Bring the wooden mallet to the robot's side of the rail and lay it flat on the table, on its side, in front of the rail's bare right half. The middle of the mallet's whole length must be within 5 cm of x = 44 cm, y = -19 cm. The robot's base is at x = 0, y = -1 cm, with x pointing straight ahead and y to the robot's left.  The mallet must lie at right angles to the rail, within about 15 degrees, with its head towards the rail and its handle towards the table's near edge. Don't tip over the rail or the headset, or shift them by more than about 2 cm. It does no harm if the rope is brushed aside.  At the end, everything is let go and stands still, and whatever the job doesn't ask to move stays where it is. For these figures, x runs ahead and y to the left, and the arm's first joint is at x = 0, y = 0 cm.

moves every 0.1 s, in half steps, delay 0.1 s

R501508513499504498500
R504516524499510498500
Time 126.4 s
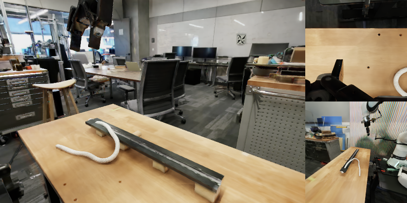C518 R463505340484595475426506567084e382417284

R508532549498520494500
R512544573497528493500
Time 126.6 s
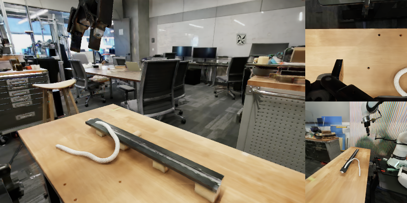C518 R463506340484595474427506568084e383417284

R513552592496534491500
R516554600496536491500
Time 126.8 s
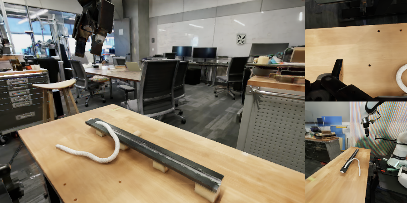C518 R463509345484595474432508573084e385417287

R520554603499536492500
R521552602499538492500
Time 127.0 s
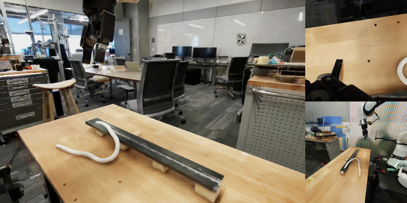C518 R464514351484595474438511578084e388418291

R521550602499538492500
R521548602498538490500
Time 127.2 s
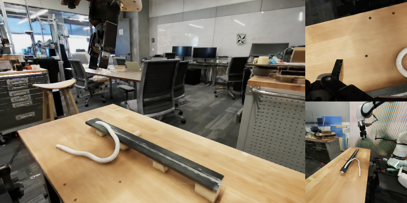C518 R464517356484595475443512581084e391418294

R521548602498538490500
R520550603497538493500
